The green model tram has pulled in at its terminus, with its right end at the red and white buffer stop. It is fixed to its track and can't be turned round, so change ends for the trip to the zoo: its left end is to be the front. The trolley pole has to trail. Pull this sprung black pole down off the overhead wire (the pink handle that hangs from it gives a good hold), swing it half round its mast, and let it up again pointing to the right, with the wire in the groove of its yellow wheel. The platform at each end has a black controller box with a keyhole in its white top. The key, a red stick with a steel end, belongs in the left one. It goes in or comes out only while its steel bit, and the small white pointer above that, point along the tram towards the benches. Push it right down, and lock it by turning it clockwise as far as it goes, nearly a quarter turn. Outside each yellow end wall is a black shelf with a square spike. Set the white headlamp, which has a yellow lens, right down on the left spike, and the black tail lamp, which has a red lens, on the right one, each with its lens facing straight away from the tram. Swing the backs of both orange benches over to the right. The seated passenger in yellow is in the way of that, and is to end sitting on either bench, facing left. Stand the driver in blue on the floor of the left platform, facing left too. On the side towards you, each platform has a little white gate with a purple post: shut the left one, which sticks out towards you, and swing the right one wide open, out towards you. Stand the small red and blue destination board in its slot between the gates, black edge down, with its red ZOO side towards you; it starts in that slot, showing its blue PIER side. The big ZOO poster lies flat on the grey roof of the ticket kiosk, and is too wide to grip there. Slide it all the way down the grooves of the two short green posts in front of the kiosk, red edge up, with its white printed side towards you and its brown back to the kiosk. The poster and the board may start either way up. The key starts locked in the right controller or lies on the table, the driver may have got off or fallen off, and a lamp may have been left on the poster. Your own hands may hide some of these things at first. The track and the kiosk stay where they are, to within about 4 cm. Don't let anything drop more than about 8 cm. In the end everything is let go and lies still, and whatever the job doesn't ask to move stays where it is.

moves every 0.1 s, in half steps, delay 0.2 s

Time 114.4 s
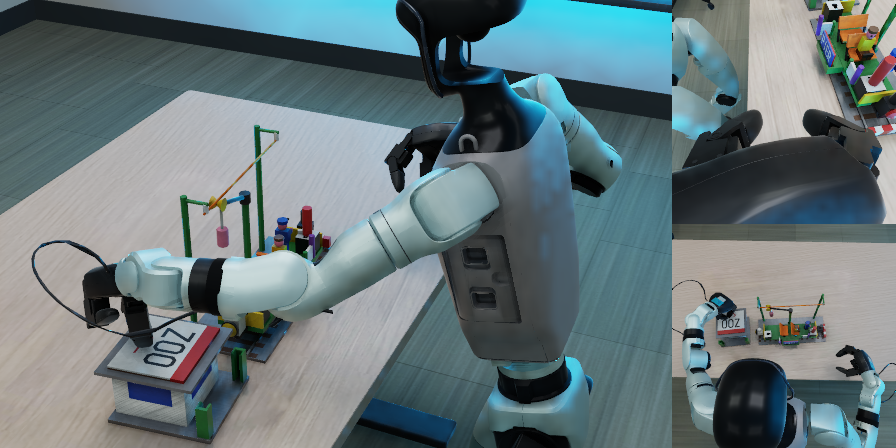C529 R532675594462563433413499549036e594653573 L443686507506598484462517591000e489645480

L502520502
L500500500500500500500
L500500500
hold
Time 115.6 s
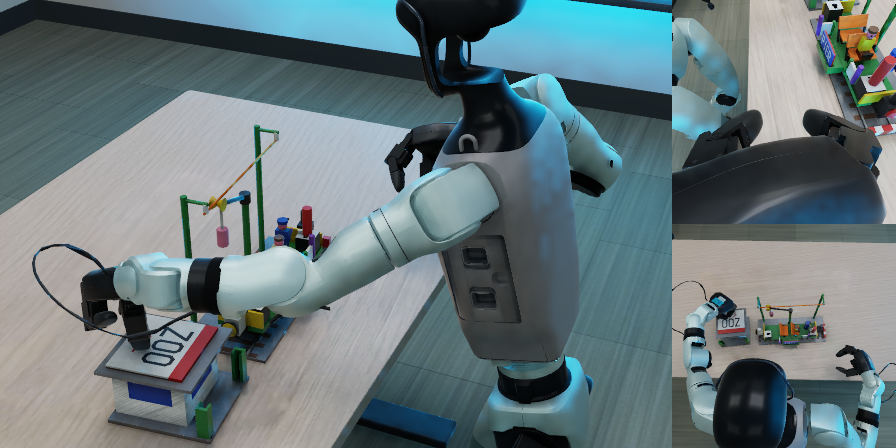C529 R532675594462563433413499549037e594653573 L442687508505599485461516591000e489645481

L541508490
L541508490
L543508488
L539508487
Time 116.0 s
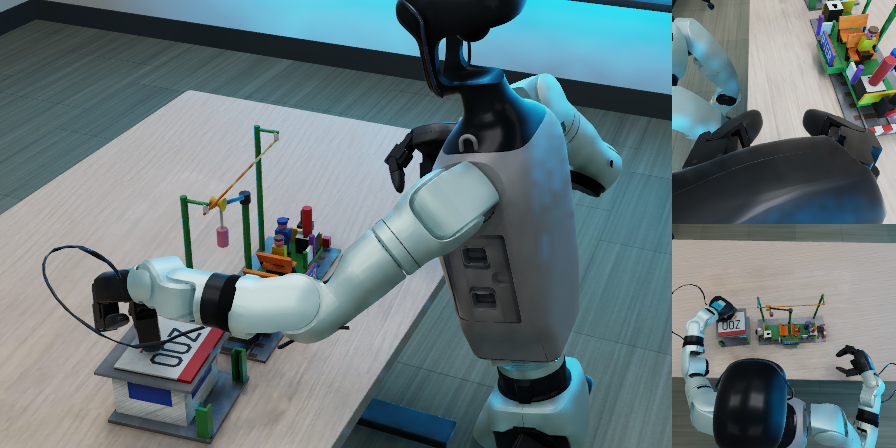C529 R532675594462563433413499549037e594653573 L446687507503599487460514591000e493650475

L535508489
L531510490
L522510490
L520510490
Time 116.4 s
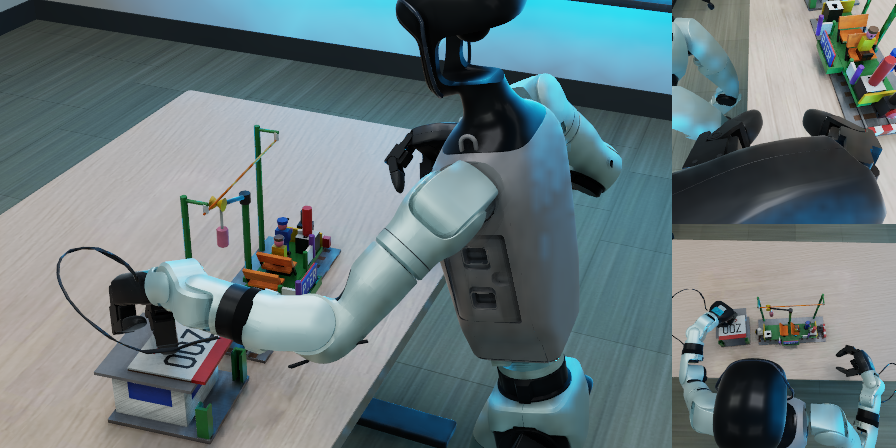C529 R532675594462563433413499549037e594653573 L451687506503599487461514591000e497653471

L521510488
L525510489
L525510489
L520510490
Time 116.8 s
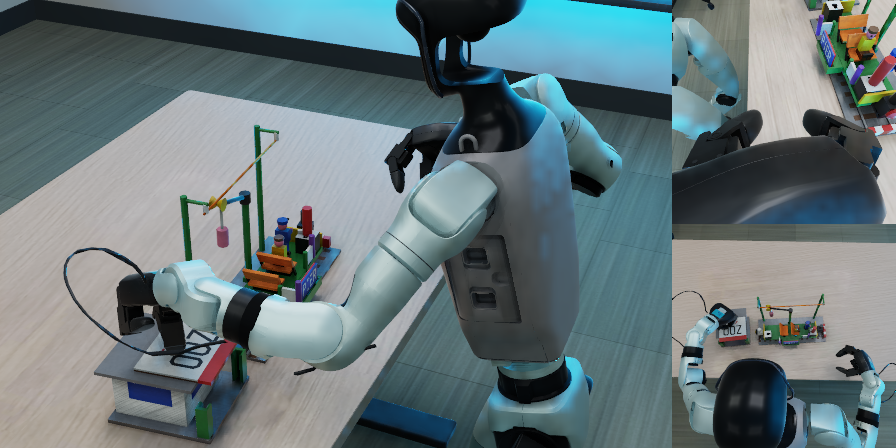C529 R532675594462563433413499549037e594653573 L453687505503599487461513591000e499654469

L514510491
L510510490
L508512489
L508512489
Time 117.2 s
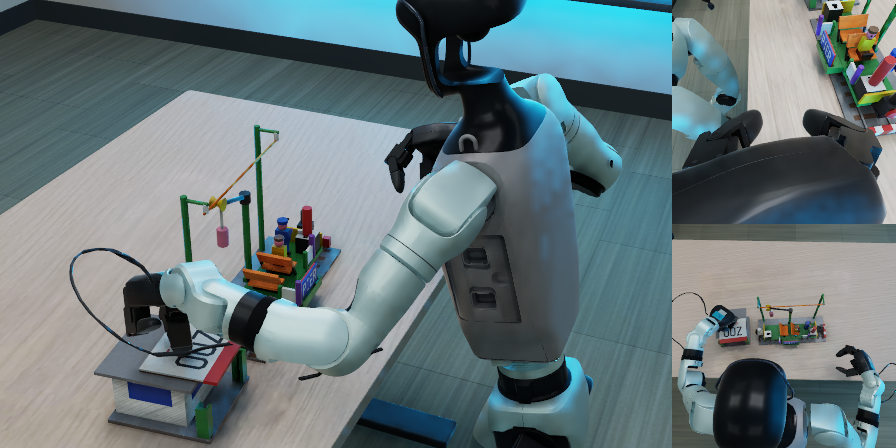C529 R532675594462563433413499549037e594653573 L455687505503599487461514591000e500655468

L508512489
L508510491
L507510493
L507510493
